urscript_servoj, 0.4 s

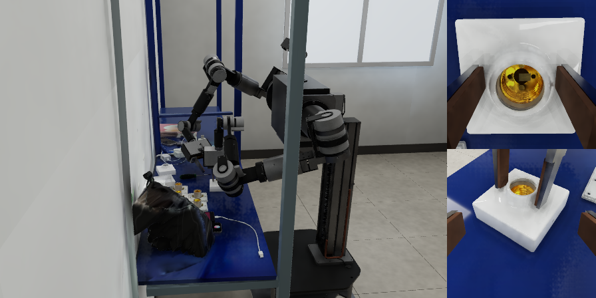R joints -149 -115 -104 98 75 88 -165, 393 -73 73, -42 75 -52, 87 49 0, 73. L joints 18 101 151 91 110 110 2, 356 -8 46, -1 -19 -98, -100 9 -1, 45. Camera 526 1773 847, -10 -93 -34, -99 11 0
servoj([-2.6053, -2.0012, -1.8086, 1.7174, 1.3138, 1.5345, -2.8771]) # right
rq_move(3) # right
servoj([0.3158, 1.7700, 2.6409, 1.5957, 1.9171, 1.9248, 0.0414]) # left
rq_move(101) # left

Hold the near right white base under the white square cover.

rq_move(0) # right
servoj([0.3169, 1.7705, 2.6407, 1.5976, 1.9177, 1.9258, 0.0397]) # left
rq_move(48) # left
